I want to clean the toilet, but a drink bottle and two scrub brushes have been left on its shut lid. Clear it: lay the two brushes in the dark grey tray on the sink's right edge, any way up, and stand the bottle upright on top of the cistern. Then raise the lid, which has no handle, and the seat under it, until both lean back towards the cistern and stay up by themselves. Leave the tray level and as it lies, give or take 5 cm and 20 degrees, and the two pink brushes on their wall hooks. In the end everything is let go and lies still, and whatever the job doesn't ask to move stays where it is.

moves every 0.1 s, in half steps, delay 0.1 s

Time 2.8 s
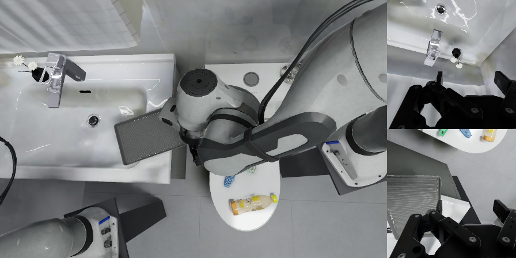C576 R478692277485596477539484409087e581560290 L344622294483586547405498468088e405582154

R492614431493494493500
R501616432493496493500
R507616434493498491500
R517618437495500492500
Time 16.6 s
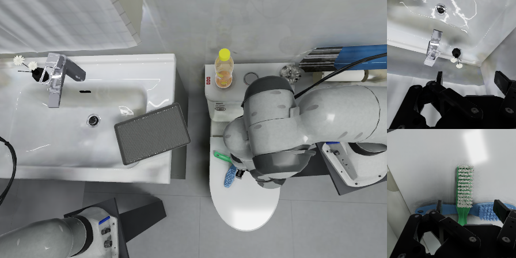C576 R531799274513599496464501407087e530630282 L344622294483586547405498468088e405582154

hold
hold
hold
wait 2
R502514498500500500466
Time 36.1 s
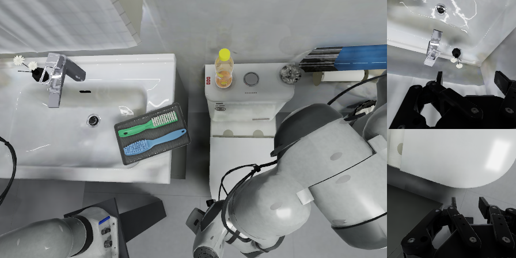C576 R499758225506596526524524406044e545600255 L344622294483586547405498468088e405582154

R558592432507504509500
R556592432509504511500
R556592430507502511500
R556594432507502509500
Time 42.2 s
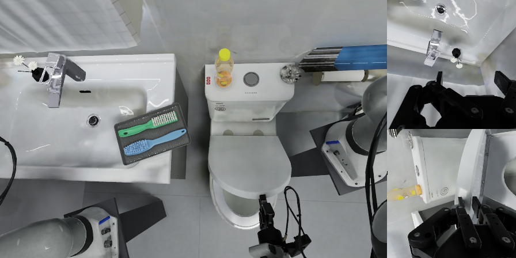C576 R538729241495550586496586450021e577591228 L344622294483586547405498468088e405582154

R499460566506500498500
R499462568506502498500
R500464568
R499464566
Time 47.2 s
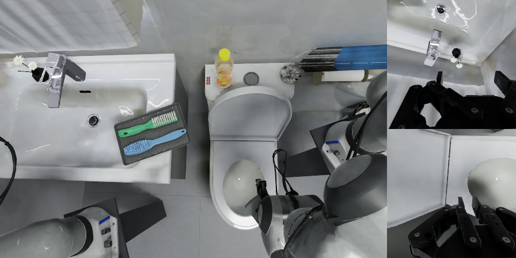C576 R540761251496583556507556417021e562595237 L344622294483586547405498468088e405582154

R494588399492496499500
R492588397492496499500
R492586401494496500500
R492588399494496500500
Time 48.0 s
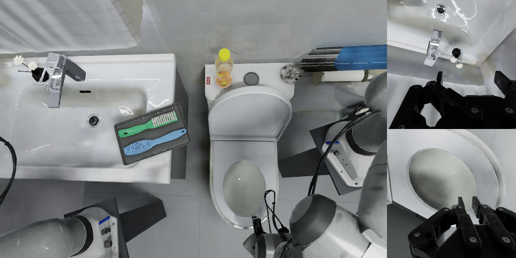C576 R539797209493588546513547413021e561633224 L344622294483586547405498468088e405582154

R492578405
R491570413498498500500
R489548437
R492534455
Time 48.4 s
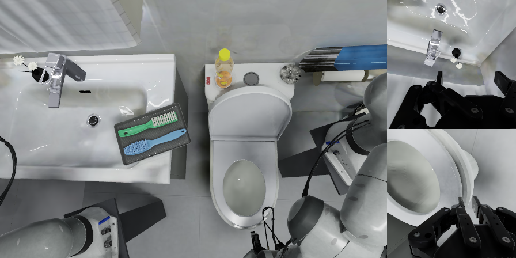C576 R539813191492589544515545412021e566654223 L344622294483586547405498468088e405582154

R493514481
R495502492
R496496500
R496494498
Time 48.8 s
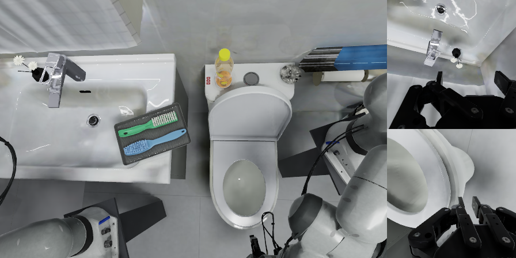C576 R538816187492589545515545412021e569662223 L344622294483586547405498468088e405582154

R496494498
R498496500
hold
hold
R496498498
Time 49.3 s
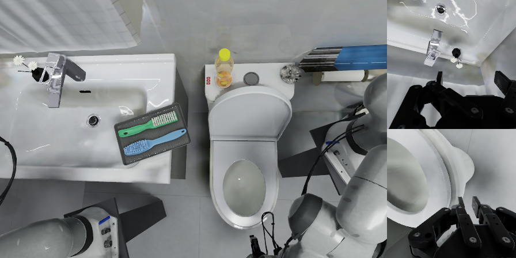C576 R538816187492589545515545412021e568662223 L344622294483586547405498468088e405582154

hold
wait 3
R499516510
R500534520
R500544530
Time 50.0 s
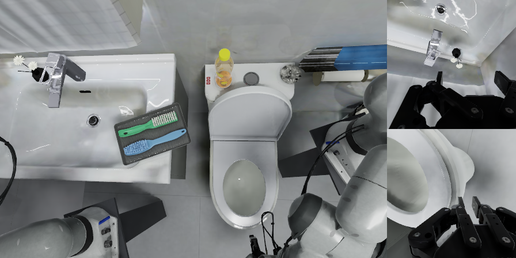C576 R538816188493589545515545412021e568662223 L344622294483586547405498468088e405582154

R498538530
R494516524
R495504518
R497498518
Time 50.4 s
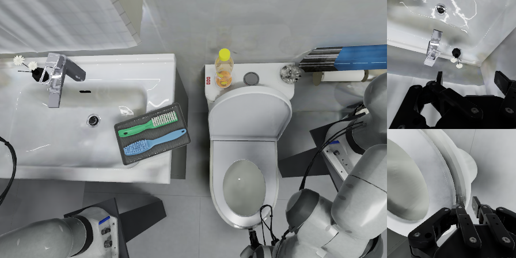C576 R538824194493589545515545412021e568667226 L344622294483586547405498468088e405582154

R496498520
R496498524
R493500532
R493486532
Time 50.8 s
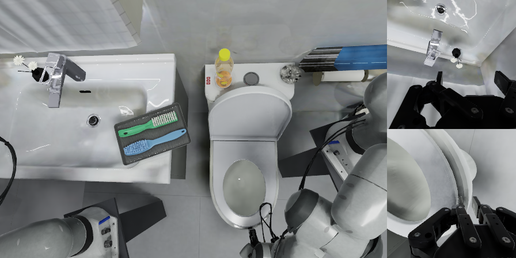C576 R537823195493590542515543411020e567664226 L344622294483586547405498468088e405582154

R493472532
R493446534508502505500e496432476
R493432536510502505500e500420474
R495422538511500507500
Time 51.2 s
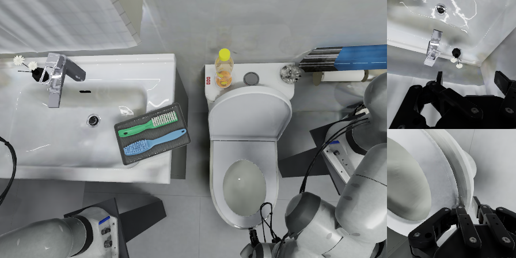C576 R537817195492591542514542411020e566657224 L344622294483586547405498468088e405582154

R495422540513502507500
R495424542514502505500
R495426542514502505500
R499428514506502504500
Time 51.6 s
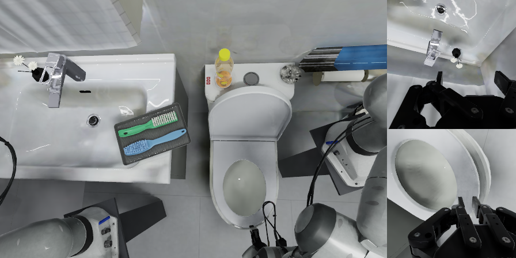C576 R536801201489587549512550414021e566641220 L344622294483586547405498468088e405582154

R503426518510502505500
R502428524512504505500
R500428526512504505500
R500428530512504505500
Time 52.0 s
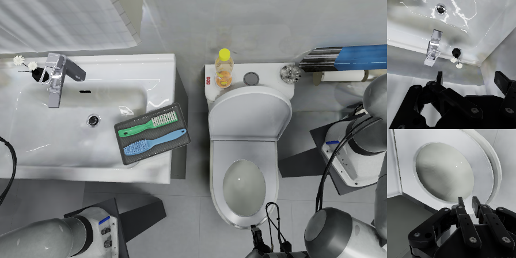C576 R536787204488583555508556417021e567628219 L344622294483586547405498468088e405582154

R502430530514504505500
R503432532516504505500
R501434532516504503500
R501434538516506503500
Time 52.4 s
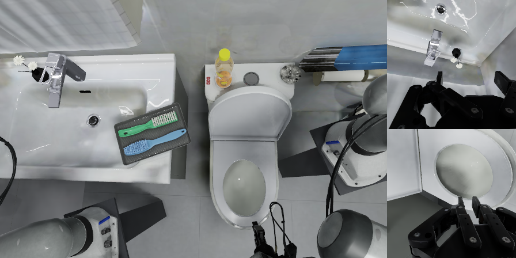C576 R537772211487577563504564423021e569617220 L344622294483586547405498468088e405582154

R501434540518506503500
R501436542518504503500
R503436540516504503500
R502438544514506501500
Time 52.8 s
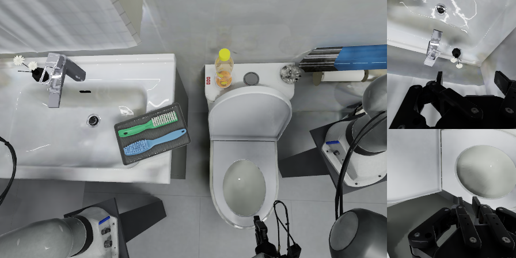C576 R537761218488569571501572431021e571610221 L344622294483586547405498468088e405582154

R500438546514506501500
R500442546516504501500
R502444548516504501500
R504446550514504499500
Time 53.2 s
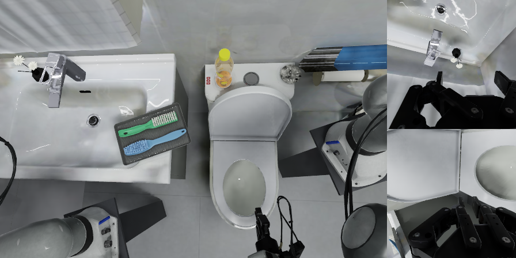C576 R537747228491560580497580440021e573602224 L344622294483586547405498468088e405582154

R502446552514504499500
R502446554512504499500
R502450554510504499500
R501452558508504499500
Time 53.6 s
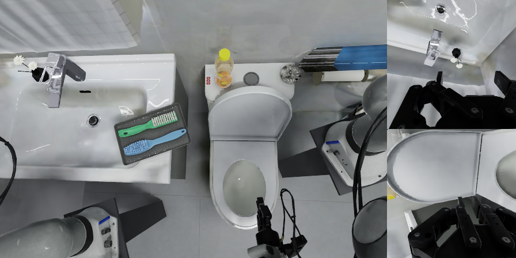C576 R537736239494552586496585448021e574595227 L344622294483586547405498468088e405582154

R501454560508502499500
R501458560506502500500
R501460560504502500500e495460536
R499460564504502498500e495460540
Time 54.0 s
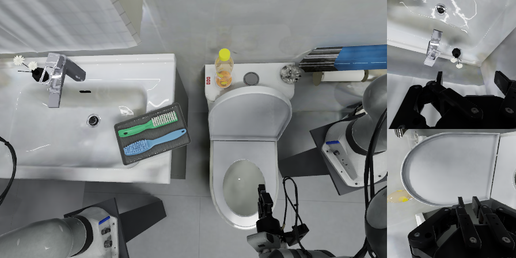C576 R538727251497547588496588453021e574588232 L344622294483586547405498468088e405582154

R499462566
R503466566
R503468564500500500500
R502470568496502498500
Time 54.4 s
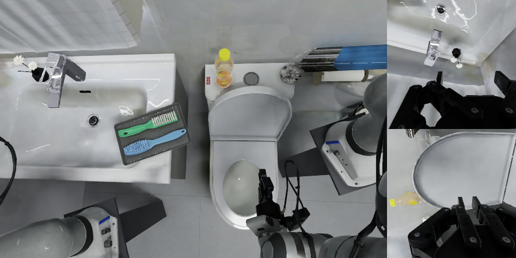C576 R538719264499545589496589455021e574580240 L344622294483586547405498468088e405582154

R499474568494502498500
R500476570492500499500
R502476568492498499500
R500480568490498499500
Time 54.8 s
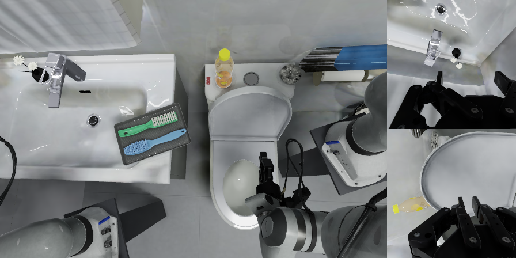C576 R539714278501548588497588452021e576572249 L344622294483586547405498468088e405582154

R500480572490500499500
R500486574488500499500
R500488572484498499500
R500490572482498499500
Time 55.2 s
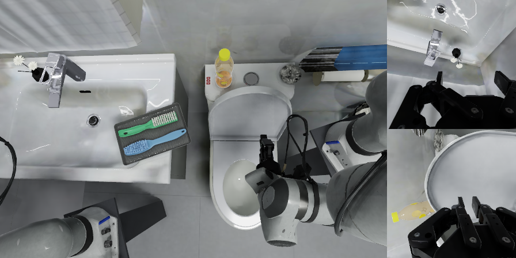C576 R539710293501555584498584445021e580565261 L344622294483586547405498468088e405582154

R502490574480500500500
R500494572480500500500
R500498572480498500500
R502500570482498501500
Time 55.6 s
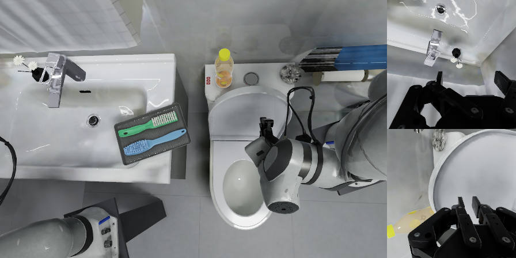C576 R539709307502566575498575434021e585559276 L344622294483586547405498468088e405582154

R501502566484498501500
R500502548488498501500
R499502534490500501500
R501502514
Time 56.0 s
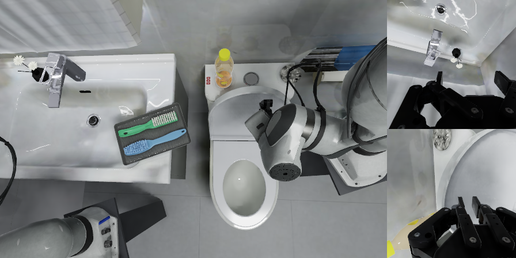C576 R540709319502573568498568427021e590556287 L344622294483586547405498468088e405582154

R500500506
hold
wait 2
R499486484
R498472472
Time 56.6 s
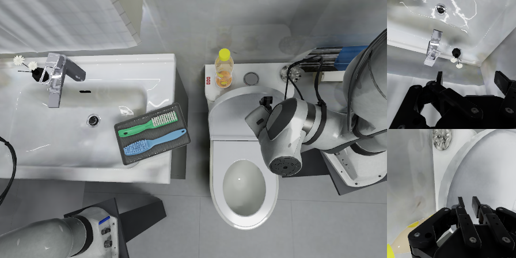C576 R540709320501574567498567426021e591556288 L344622294483586547405498468088e405582154

R501464436
R503468412
R502524400500498498500
R499574410498498498500
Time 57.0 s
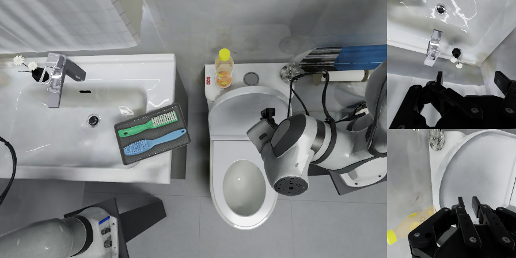C576 R540704306500575567498567425021e595556287 L344622294483586547405498468088e405582154

R498614422496498498500
R494612421494498500500
R495602417494498500500
R497602415494498500500
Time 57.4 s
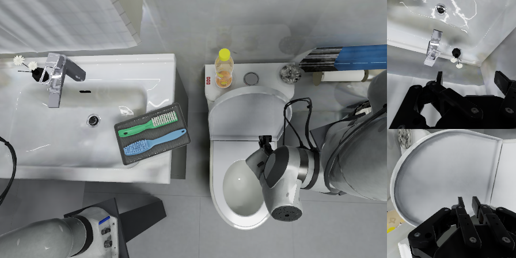C576 R540724289500577564501564423021e577565266 L344622294483586547405498468088e405582154

R495600409494496500500e432578424
R494598405494496500500e441580435
R493594407492496499500
R491594407492496499500
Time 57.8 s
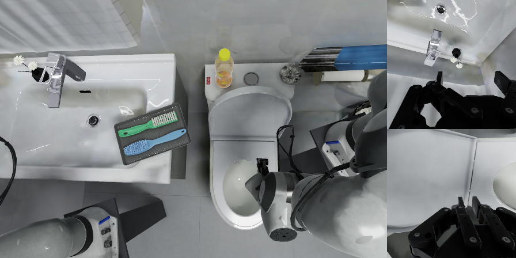C576 R539744271498580560504560420021e565580249 L344622294483586547405498468088e405582154

R498594402494496500500
R496590401494496500500
R494590401494496500500
R496590403492496499500
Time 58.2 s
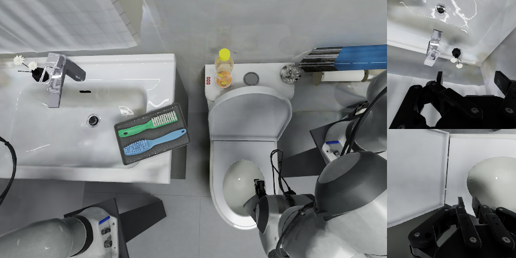C576 R539763251496583556507556417021e559597238 L344622294483586547405498468088e405582154

R496592399492496499500
R494590399494496500500
R494590399494498500500
R494588399494498500500
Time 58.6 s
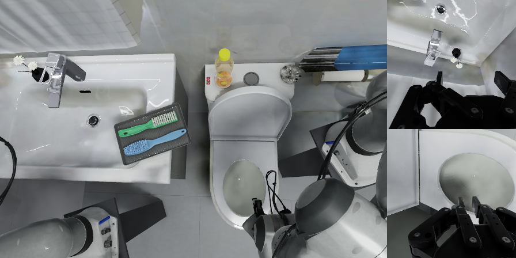C576 R538779233495586551510551415021e557612231 L344622294483586547405498468088e405582154

R494588399494496500500
R494588399496496500500
R494588397496496500500
R494588397496498500500
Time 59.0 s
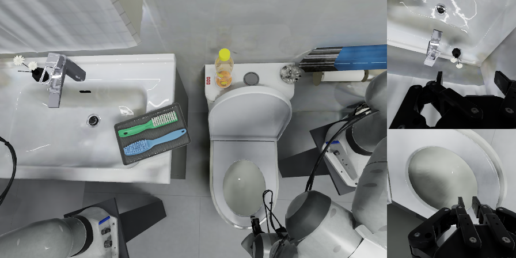C576 R538798209494588546512547413021e559635225 L344622294483586547405498468088e405582154

R493580407496498500500
R495572417
R497552442
R497536458500500498500
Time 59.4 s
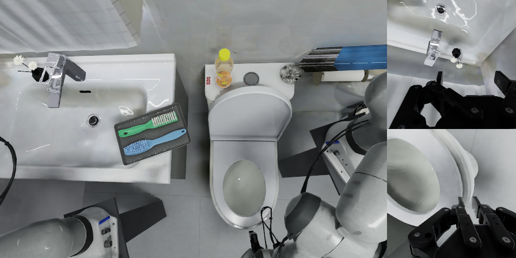C576 R537814192493589544514545412021e564655224 L344622294483586547405498468088e405582154

R498516480
R496506496
hold
hold
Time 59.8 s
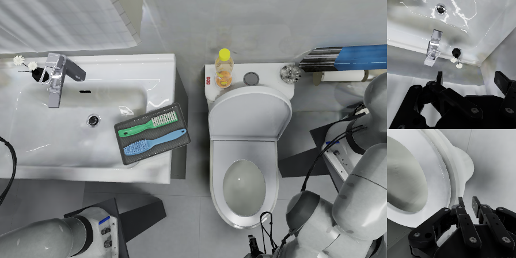C576 R537817188493589544514545412021e567664225 L344622294483586547405498468088e405582154

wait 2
R501518510
R503534518
R502544528
R498538530
R494516524
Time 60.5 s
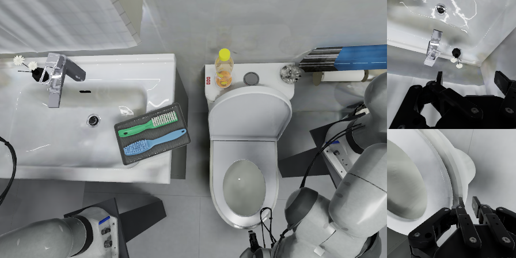C576 R537823192494589544514545412021e568667227 L344622294483586547405498468088e405582154

R492504519
R495498518
R496498522
R494498530e499484492
